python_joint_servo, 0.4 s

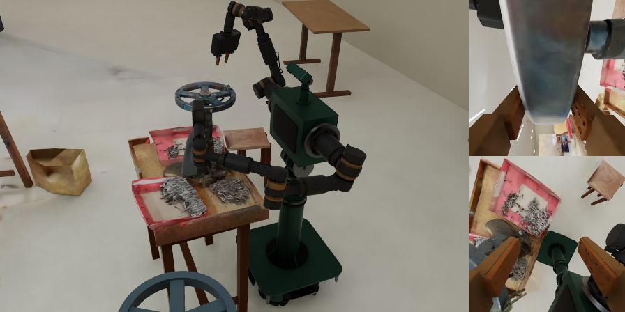R joints 71 78 141 68 141 -110 -76, 277 -332 497, 11 -24 -97, -92 -39 -1, 46. L joints -16 79 13 -56 -18 -61 1, 488 -28 428, -25 -97 -1, 4 0 -100, 28. Camera 872 1473 1243, -28 -78 -56, -94 34 0
right.servo_j([1.239, 1.370, 2.465, 1.194, 2.469, -1.924, -1.332])
right.gripper.move(0.046)
left.servo_j([-0.287, 1.378, 0.235, -0.983, -0.313, -1.065, 0.015])
left.gripper.move(0.028)

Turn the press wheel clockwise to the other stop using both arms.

left.servo_j([-0.284, 1.396, 0.244, -0.948, -0.323, -1.093, 0.010])
left.gripper.move(0.025)
